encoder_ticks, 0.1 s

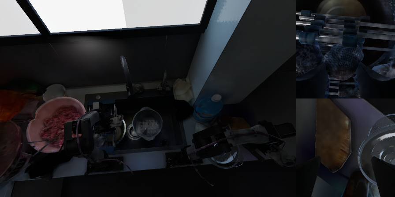R joints -84 87 75 -53 12 63, 30 -576 153, -17 -42 -89, -52 80 -28, 87. L joints 5 95 40 -34 11 90, 234 250 -35, 3 -19 -98, -100 -7 -2, 45. Camera -99 -26 977, 47 -2 -88, -8 -100 -2
1087,3043,2902,1441,2183,2766,87,2103,3124,2498,1661,2177,3075,45

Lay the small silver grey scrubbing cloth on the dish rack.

1087,3043,2902,1441,2183,2766,87,2098,3123,2480,1661,2204,3074,25
